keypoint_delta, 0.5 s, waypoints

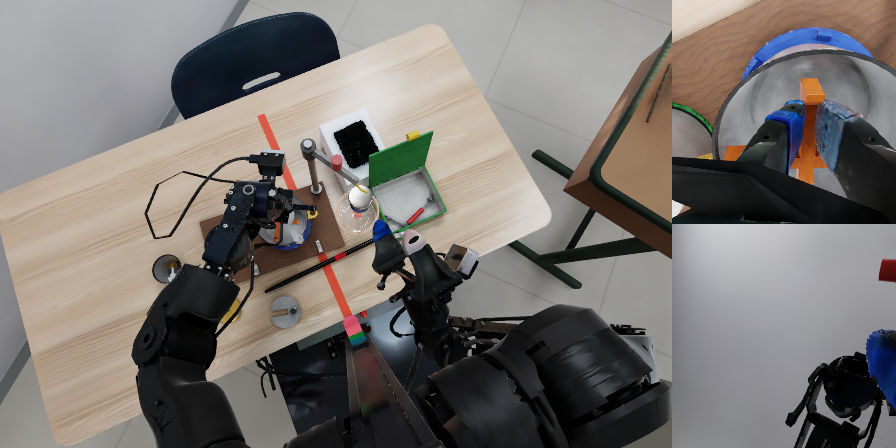R 80 458 83, -42 -40 81, -25 91 32, 92. L -118 664 173, 2 98 21, 100 0 -8, 8. Camera 770, 0 98 20, 100 0 0

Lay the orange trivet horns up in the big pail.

R500500499501496499498504502 L501510499493499502509499501
